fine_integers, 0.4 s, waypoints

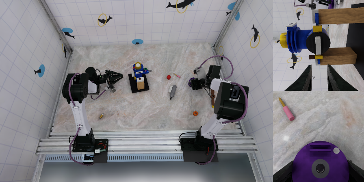R 393 -343 39, 58 24 -78, 32 -95 -5, 64. L 405 137 114, 17 -99 -1, 3 2 -100, 20. Camera -174 2 945, 49 4 -87, 0 -100 -4
39342,-34331,3945,-27943,-4273,-9588,6362,40491,13719,11419,-1453,21332,-21054,1976

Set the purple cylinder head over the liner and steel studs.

40520,-21071,13253,-29094,-3257,-9037,5258,40492,13717,11414,-1458,21335,-21056,1890
